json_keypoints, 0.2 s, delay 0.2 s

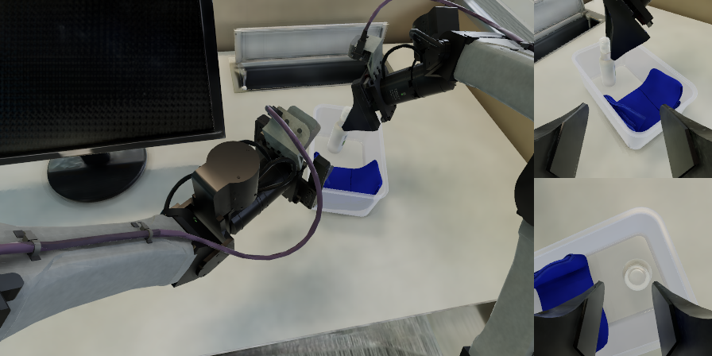R 499 -264 123, 40 62 -67, 81 -59 -6, 48. L 364 -138 177, 63 -77 -2, -77 -64 0, 74. Camera 58 -6 576, 55 -11 -83, -12 -99 6
{"right": {"points": [450.9, -338.3, 203.3, 471.9, -243.9, 124.5, 527.0, -284.1, 120.6]}, "left": {"points": [287.4, -44.9, 179.9, 327.5, -167.3, 177.3, 399.8, -107.9, 177.4]}}

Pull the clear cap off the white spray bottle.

{"right": {"points": [461.8, -330.2, 199.1, 488.6, -236.4, 121.4, 542.6, -277.5, 120.0]}, "left": {"points": [287.5, -44.9, 179.9, 327.9, -167.0, 177.3, 399.6, -108.1, 177.4]}}
